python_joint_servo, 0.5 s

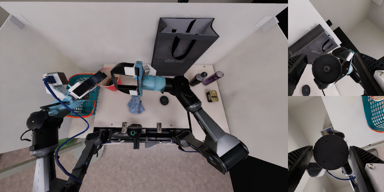R joints 28 86 -76 91 54 17, 266 87 389, 12 99 -4, -37 1 -93, 74. L joints 14 52 -52 -94 61 34, 265 133 421, 67 -74 9, -49 -34 80, 93. Camera 110 -25 690, 28 0 -96, 1 -100 0
right.servo_j([0.488, 1.499, -1.323, 1.589, 0.937, 0.295])
right.gripper.move(0.074)
left.servo_j([0.240, 0.904, -0.904, -1.633, 1.073, 0.593])
left.gripper.move(0.093)

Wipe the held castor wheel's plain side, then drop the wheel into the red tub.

right.servo_j([0.476, 1.482, -1.370, 1.614, 0.912, 0.296])
right.gripper.move(0.055)
left.servo_j([0.246, 0.884, -0.908, -1.644, 1.077, 0.600])
left.gripper.move(0.094)
